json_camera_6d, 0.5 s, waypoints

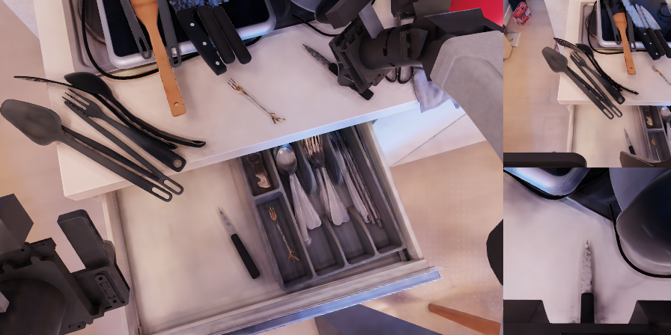R 177 -166 669, -43 -16 89, 68 -71 20, 29. L -185 100 384, -21 -48 85, 96 -28 8, 74. Camera 792, 0 -25 -97
{"right": {"position": [0.177, -0.166, 0.669], "rotation": [-0.596, -0.687, -0.416, 0.678, -0.708, 0.199], "gripper": 0.029}, "left": {"position": [-0.185, 0.100, 0.384], "rotation": [-0.200, -0.830, -0.521, 0.957, -0.279, 0.078], "gripper": 0.074}}

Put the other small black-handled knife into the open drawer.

{"right": {"position": [0.174, -0.165, 0.652], "rotation": [-0.596, -0.690, -0.410, 0.678, -0.706, 0.203], "gripper": 0.000}, "left": {"position": [-0.185, 0.100, 0.384], "rotation": [-0.200, -0.831, -0.520, 0.957, -0.279, 0.078], "gripper": 0.074}}
